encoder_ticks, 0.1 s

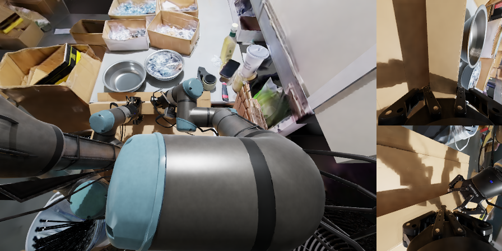R joints 85 -91 140 -155 -52 7, 424 41 96, 27 59 -76, 1 79 62, 0. L joints 54 -79 157 -211 -80 64, 442 117 56, 64 -27 -72, 74 -1 67, 61. Camera -8 -88 754, 43 -5 -90, -5 -100 3
3019,1012,3645,283,1451,2127,0,2659,1150,3830,-349,1133,2778,61

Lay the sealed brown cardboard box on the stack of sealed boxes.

3012,990,3636,318,1450,2119,0,2673,1095,3810,-248,1111,2776,20
